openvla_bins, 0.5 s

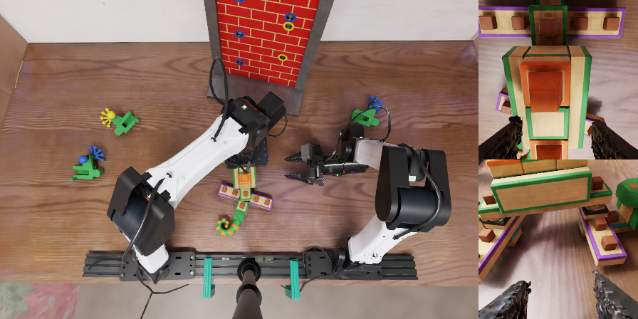R 144 24 843, -93 8 35, 4 -94 34, 43. L 18 8 779, 3 33 94, 100 -5 -1, 45. Camera 873, -1 -34 -94

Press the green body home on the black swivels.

128 128 128 128 128 128 119 126 122 138 128 128 128 128
